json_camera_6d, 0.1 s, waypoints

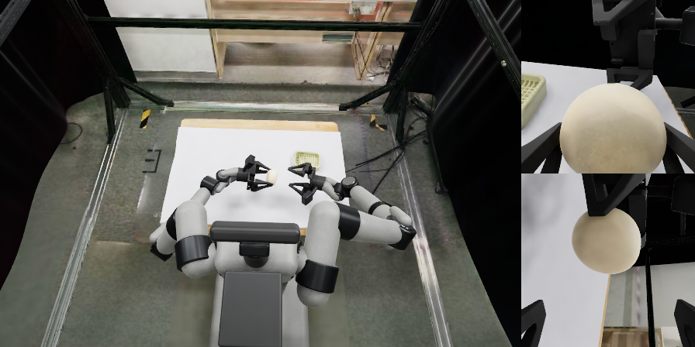R 123 15 1213, -92 -19 34, -11 -71 -69, 89. L 39 17 1228, 99 11 5, -6 80 -60, 65. Camera 1206, -1 -49 -87
{"right": {"position": [0.123, 0.015, 1.213], "rotation": [-0.370, 0.678, -0.635, -0.111, -0.711, -0.694], "gripper": 0.089}, "left": {"position": [0.039, 0.017, 1.228], "rotation": [0.104, -0.596, -0.796, -0.058, 0.796, -0.603], "gripper": 0.065}}

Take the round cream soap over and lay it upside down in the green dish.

{"right": {"position": [0.113, 0.029, 1.210], "rotation": [-0.355, 0.635, -0.686, -0.005, -0.735, -0.678], "gripper": 0.090}, "left": {"position": [0.038, 0.012, 1.226], "rotation": [0.006, -0.635, -0.772, -0.036, 0.772, -0.635], "gripper": 0.024}}
